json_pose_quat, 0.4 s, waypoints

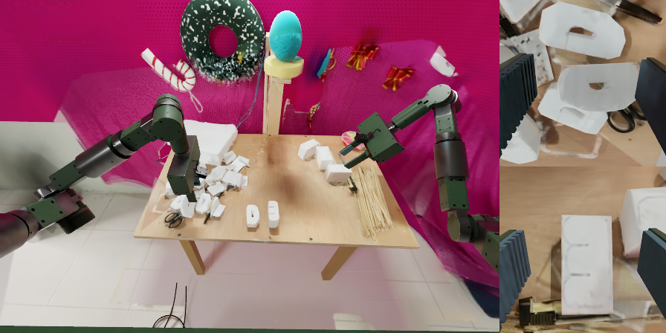R 674 -321 105, 2 57 -82, 100 -3 0, 57. L 545 176 89, 0 0 -100, -100 -1 0, 56. Base. Head 0 46. Camera 142 2 608, 70 1 -72, 1 -100 0
{"right": {"position": [0.674, -0.321, 0.105], "rotation": [0.208, -0.687, -0.663, -0.214], "gripper": 0.057}, "left": {"position": [0.545, 0.176, 0.089], "rotation": [0.002, 0.711, -0.703, 0.001], "gripper": 0.056}, "base": [0.000, 0.000, 0.000], "head": [0.000, 0.799]}

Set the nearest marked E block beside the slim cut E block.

{"right": {"position": [0.677, -0.317, 0.043], "rotation": [0.205, -0.682, -0.667, -0.219]}, "left": {"rotation": [0.002, 0.712, -0.703, 0.000]}, "base": [0.000, 0.000, 0.001]}
